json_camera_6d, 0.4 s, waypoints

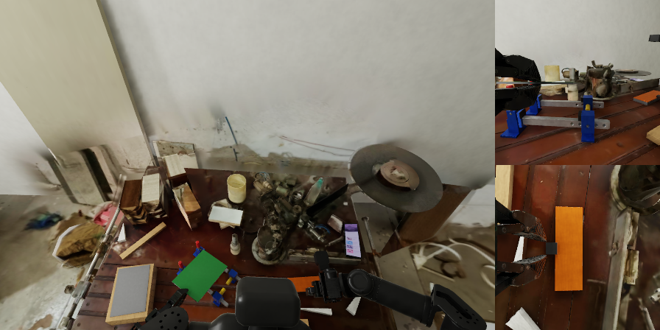R 284 539 1079, -2 52 86, 100 -4 5, 25. L -242 491 990, 53 -43 73, -15 81 57, 4. Camera 1226, 1 -68 -74
{"right": {"position": [0.284, 0.539, 1.079], "rotation": [-0.062, -0.856, 0.514, 0.998, -0.040, 0.053], "gripper": 0.025}, "left": {"position": [-0.242, 0.491, 0.990], "rotation": [0.834, 0.412, -0.367, -0.146, 0.806, 0.574], "gripper": 0.004}}

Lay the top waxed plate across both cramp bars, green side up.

{"right": {"position": [0.284, 0.539, 1.079], "rotation": [-0.062, -0.856, 0.513, 0.998, -0.041, 0.053], "gripper": 0.025}, "left": {"position": [-0.228, 0.493, 1.035], "rotation": [0.832, 0.413, -0.370, -0.140, 0.803, 0.580], "gripper": 0.000}}
